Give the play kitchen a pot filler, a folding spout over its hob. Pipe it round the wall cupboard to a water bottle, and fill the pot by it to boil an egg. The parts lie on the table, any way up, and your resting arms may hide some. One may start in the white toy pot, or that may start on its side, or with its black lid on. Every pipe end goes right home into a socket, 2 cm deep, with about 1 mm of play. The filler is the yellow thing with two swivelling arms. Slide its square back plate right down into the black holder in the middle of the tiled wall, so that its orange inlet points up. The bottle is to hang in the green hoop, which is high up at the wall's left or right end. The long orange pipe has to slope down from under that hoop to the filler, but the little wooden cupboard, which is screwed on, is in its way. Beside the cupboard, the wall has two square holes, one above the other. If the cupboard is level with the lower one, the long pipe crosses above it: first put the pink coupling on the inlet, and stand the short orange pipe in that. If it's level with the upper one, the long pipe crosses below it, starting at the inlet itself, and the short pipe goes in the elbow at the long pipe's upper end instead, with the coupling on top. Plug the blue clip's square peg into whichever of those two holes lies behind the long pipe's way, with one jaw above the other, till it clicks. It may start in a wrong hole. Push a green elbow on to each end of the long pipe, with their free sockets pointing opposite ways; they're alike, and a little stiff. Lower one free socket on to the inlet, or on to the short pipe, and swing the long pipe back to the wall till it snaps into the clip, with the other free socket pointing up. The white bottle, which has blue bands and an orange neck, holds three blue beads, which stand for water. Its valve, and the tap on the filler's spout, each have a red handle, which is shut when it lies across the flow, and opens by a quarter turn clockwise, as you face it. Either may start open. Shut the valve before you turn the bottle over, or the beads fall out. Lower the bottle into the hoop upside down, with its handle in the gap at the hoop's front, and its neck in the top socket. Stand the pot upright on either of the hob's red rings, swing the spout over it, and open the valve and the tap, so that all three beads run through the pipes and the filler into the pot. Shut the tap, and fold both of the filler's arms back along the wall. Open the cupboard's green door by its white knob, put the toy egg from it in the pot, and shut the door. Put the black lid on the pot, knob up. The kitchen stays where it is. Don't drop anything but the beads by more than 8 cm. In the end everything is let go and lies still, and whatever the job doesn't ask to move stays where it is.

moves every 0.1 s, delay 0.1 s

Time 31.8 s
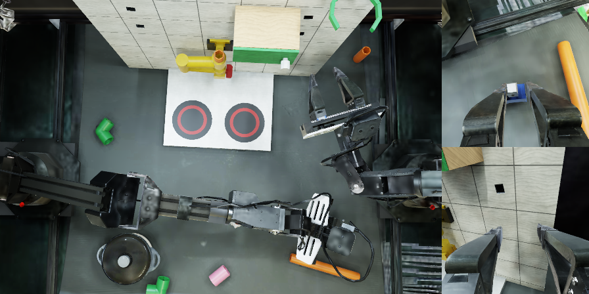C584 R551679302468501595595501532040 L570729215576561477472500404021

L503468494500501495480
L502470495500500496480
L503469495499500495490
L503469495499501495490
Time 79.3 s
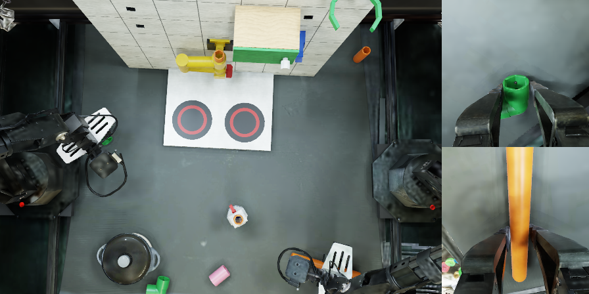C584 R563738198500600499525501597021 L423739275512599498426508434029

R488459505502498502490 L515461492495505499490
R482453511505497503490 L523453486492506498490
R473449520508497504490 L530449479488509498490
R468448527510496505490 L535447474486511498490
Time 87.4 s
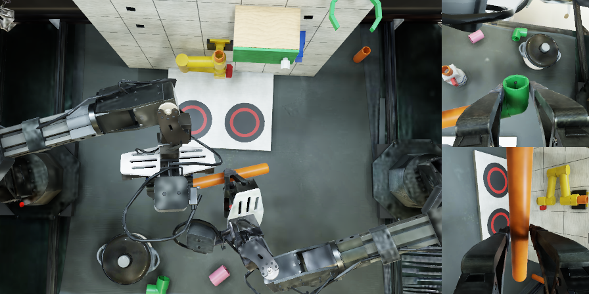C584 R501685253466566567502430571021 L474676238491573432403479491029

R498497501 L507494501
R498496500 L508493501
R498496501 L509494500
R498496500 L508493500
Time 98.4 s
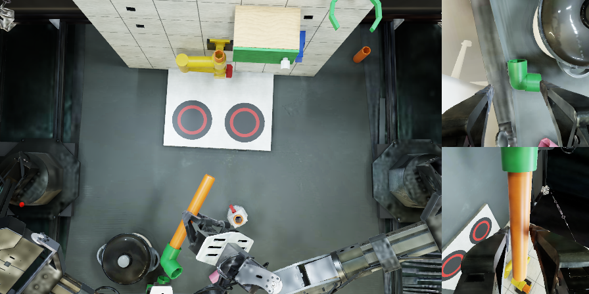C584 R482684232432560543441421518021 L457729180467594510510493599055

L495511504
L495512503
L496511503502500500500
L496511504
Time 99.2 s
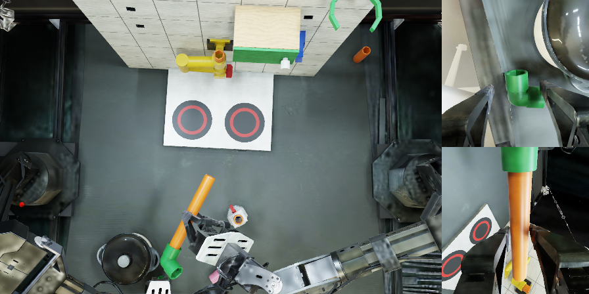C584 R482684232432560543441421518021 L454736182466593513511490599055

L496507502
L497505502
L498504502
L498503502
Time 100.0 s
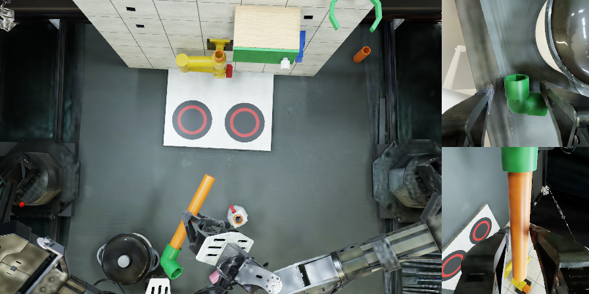C584 R482684232432560543441421518021 L453739182465593513510490599043

L498499501501500500460
L499499501501500500472
L499499501501500500472
L500499501501499500472
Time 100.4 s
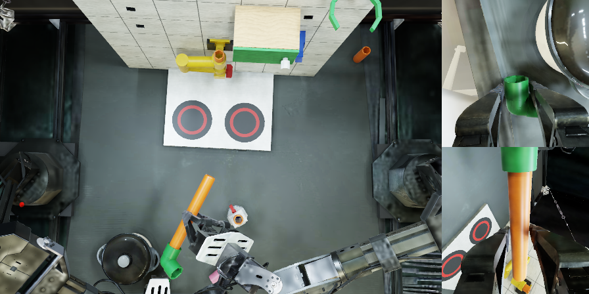C584 R482684232432560543441421518021 L453739182465593513510490599029

hold
hold
L500499501
hold
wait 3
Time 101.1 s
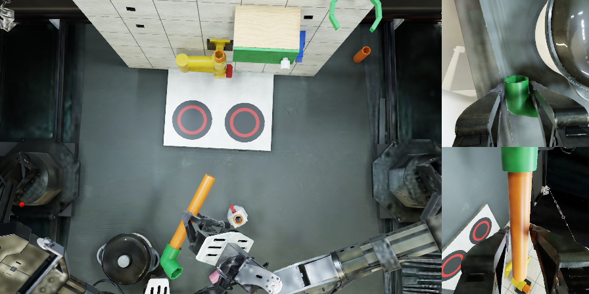C584 R482684232432560543441421518021 L453739182465593514510489599029

hold
L501495500
L501491500
L501482500
L502472500
L503459506496498496490
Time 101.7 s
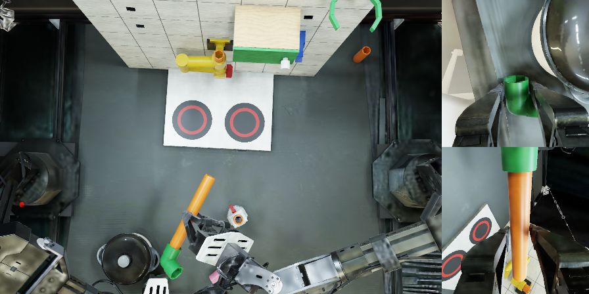C584 R482684232432560543441421518021 L452737184463591516510487599029

L504451512495496495490
L502449527494492494490
L501450538494489494490
L500452546493487493490
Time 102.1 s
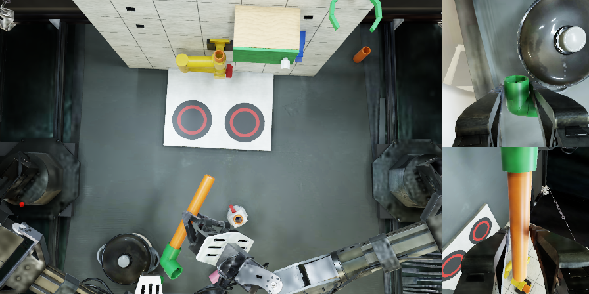C584 R482684232432560543441421518021 L452719192468594508502492600029

L499454549492486493490
L498459553492485493490
L497462554492485492490
L499470549492487493490
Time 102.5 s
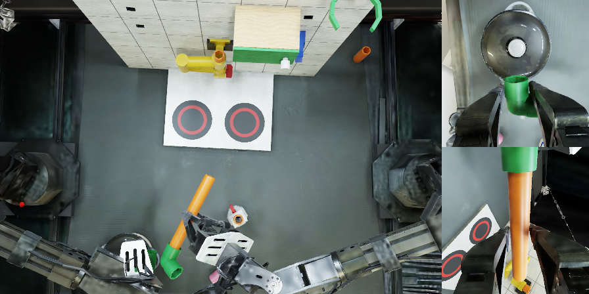C584 R482684232432560543441421518021 L451705210476597495484501599029

L499475543493488493490
L499480539494489494490
L500487525496493496490
L501489525495493496490
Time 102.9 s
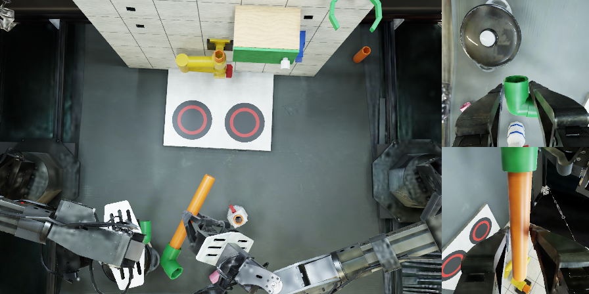C584 R482684232432560543441421518021 L451699221483598487473508596029

L501488529494491495490
L503487538494489494490
L506487541493487494490
L507488539492487494490
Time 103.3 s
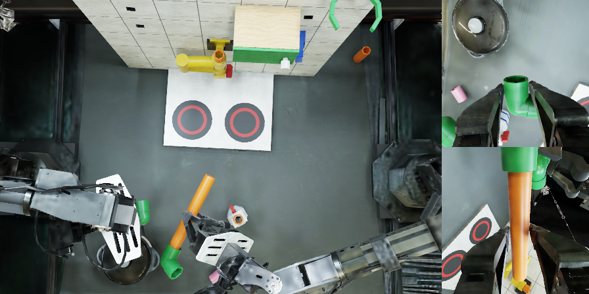C584 R482684232432560543441421518021 L452694234492597478462517591029

L508491536493487494490
L512491535493487493490
L516492535492486492490
L515494529493488493490
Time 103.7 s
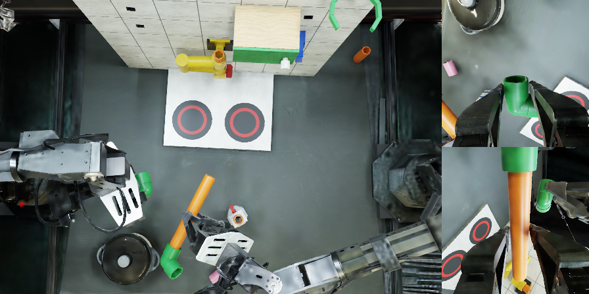C584 R482684232432560543441421518021 L456691245502596471452526583029

L521494528493487493490
L527492526492486492490
L527493523493488493490
L532493520494488493490
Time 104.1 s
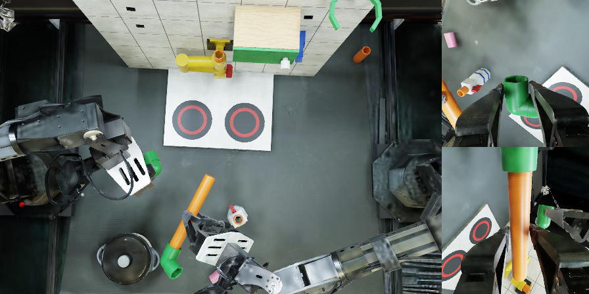C584 R482684232432560543441421518021 L462690254514592465442537572029

L538493517493488492490
L538493516494488492490
L540492513494487492490
L543491510494487492490
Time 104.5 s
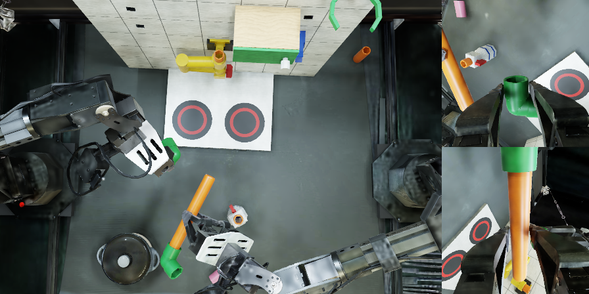C584 R482684232432560543441421518021 L473688258525589461436545562029

L546490509494488492490
L544491506494489493490
L539491503495491494490
L533491501496492495490
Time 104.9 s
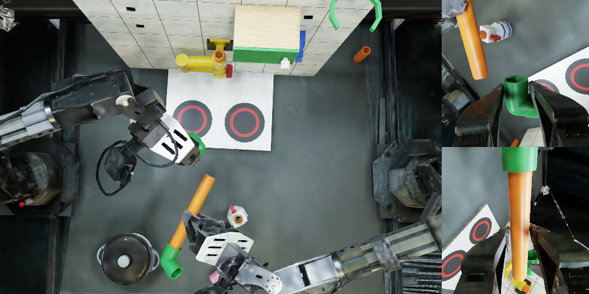C584 R482684232432560543441421518021 L488686260537584460432554550029

L528492499497494495490
L519493498498496496490
L516494497498497497490
L516494496498497497490
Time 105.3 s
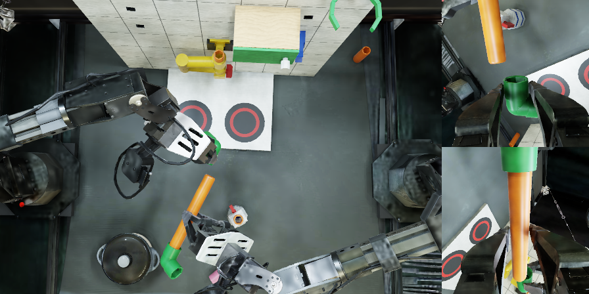C584 R482684232432560543441421518021 L492686260540582460431556546029

L515494495498497497490
L514494495498497497490
L509495494499498497490
L505496493499498498490
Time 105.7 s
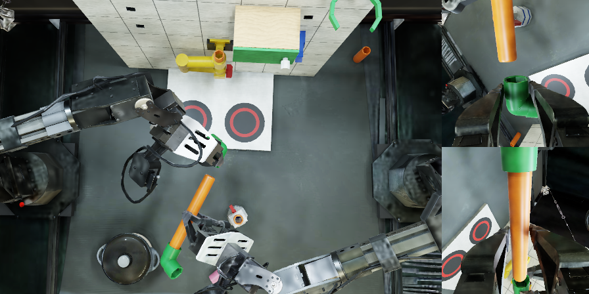C584 R482684232432560543441421518021 L496685258542581460431557544029

L503497494
L501497495
L499497496
L499497497
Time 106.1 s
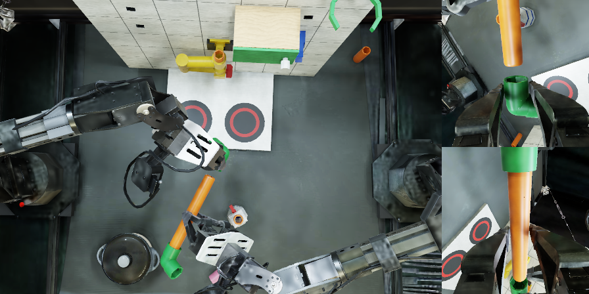C584 R482684232432560543441421518021 L496686256542581460431557543029

L500496498
L501495499
L501495499
L501494499
L501495499
L501495499
L501495499
L501494499
L501495500
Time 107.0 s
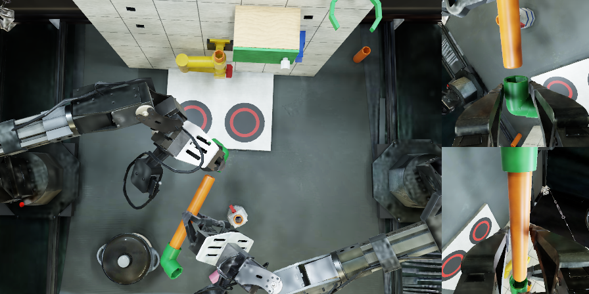C584 R482684232432560543441421518021 L496685256543581460431558543029

L500497499
hold
hold
hold
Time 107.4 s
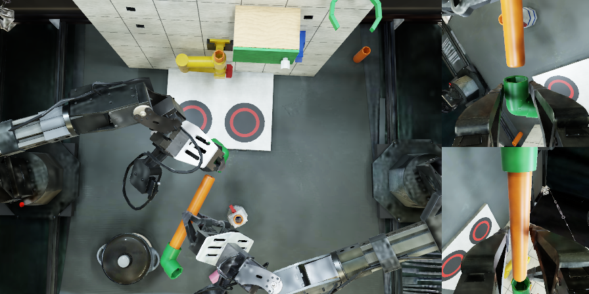C584 R482684232432560543441421518021 L496684256544581460431559543029

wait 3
L500500499
L499502497
L498501495499500501490
L497502495498500501490
L497501494
L498501495
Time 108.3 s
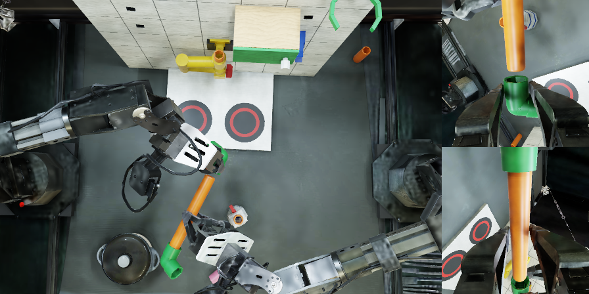C584 R482684232432560543441421518021 L495685255543580459430559541029

L498501496
L499501497
L499501498
L499501498
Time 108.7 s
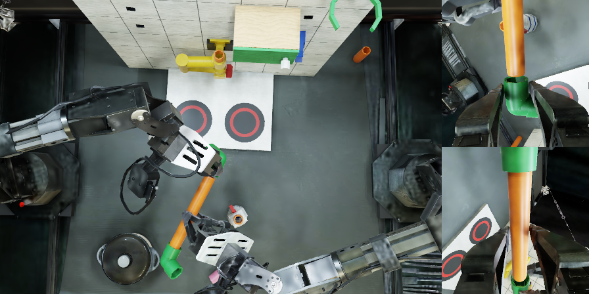C584 R482684232432560543441421518021 L495685254543580459430559541029

L499501497
L499501498
L500500498
L499501498
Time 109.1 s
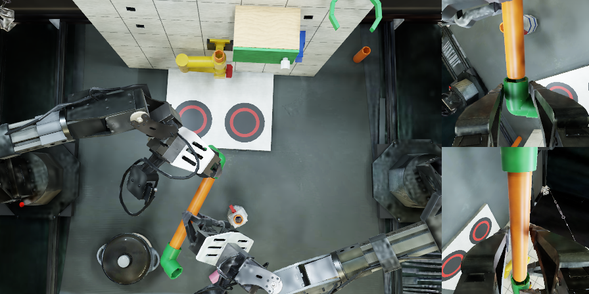C584 R482684232432560543441421518021 L494685253543580459430559541029

L498501498
L499501497
L499501496
L498501495
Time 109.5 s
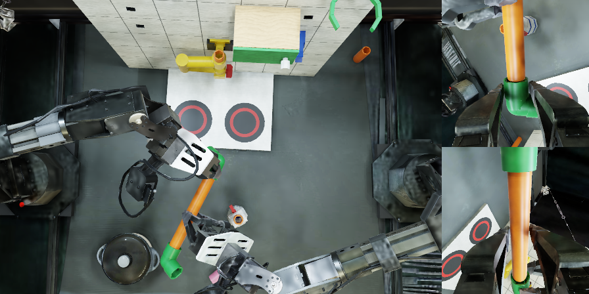C584 R482684232432560543441421518021 L494685252543580458430559541029

L497501494500500501490
L496501493
L497501493
L497501494
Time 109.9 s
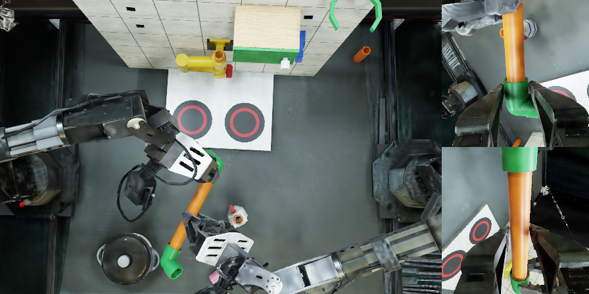C584 R482684232432560543441421517021 L493686250543580459430558541029

L496502493
R501500502 L496501492
R501500502 L496502490
R501500502 L496500489
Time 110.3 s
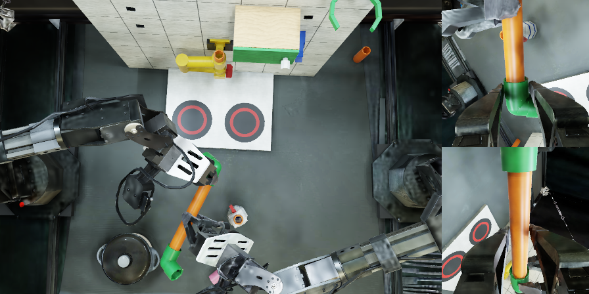C584 R482684232432560542441421517021 L492686249543580459430558540029

L496501491
R500500502 L497501493
R501500502 L497501494
L498500494
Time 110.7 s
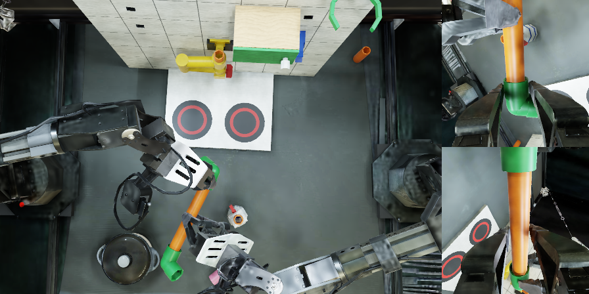C584 R482684231432560542441421517021 L491686247544580459430559540029

R501500502 L498500495
R501500502 L498501496
R501500502 L498501495
R501500503 L498502496
R501500503 L498501495
R501500502 L498501495
R500500503 L498501495
R500500503 L498501495
R501500502 L500500500500500500490
R501499502
R500500502
hold
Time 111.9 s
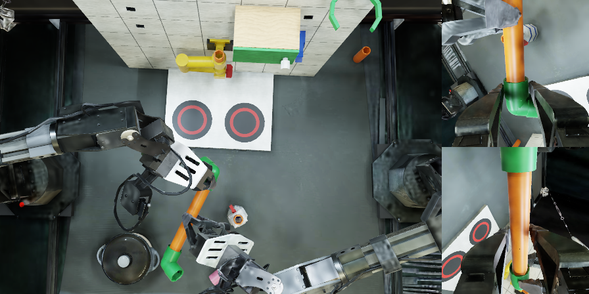C584 R482684231432560542441421517021 L492686247544580459430559540029

hold
L499500500500500500514
L500500500500500500509
L500500499500500500507
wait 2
